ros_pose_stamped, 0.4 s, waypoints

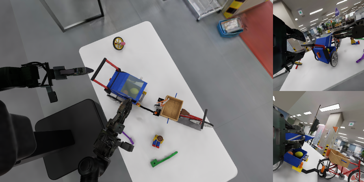R 463 -43 216, 79 61 -1, 23 -30 -93, 15. L 352 174 257, 91 -13 -38, -31 39 -87, 37. Camera 449 -166 899, 10 22 -97, 91 -42 0
right_pose: {position: {x: 0.4628, y: -0.0431, z: 0.2160}, orientation: {x: -0.685, y: 0.185, z: -0.428, w: 0.560}}
right_gripper: {position: 0.0150}
left_pose: {position: {x: 0.3520, y: 0.1743, z: 0.2567}, orientation: {x: -0.428, y: 0.713, z: -0.349, w: 0.432}}
left_gripper: {position: 0.0369}

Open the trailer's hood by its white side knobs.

right_pose: {position: {x: 0.4337, y: -0.0063, z: 0.2861}, orientation: {x: -0.701, y: 0.077, z: -0.508, w: 0.494}}
right_gripper: {position: 0.0144}
left_pose: {position: {x: 0.3520, y: 0.1743, z: 0.2567}, orientation: {x: -0.428, y: 0.713, z: -0.350, w: 0.431}}
left_gripper: {position: 0.0378}
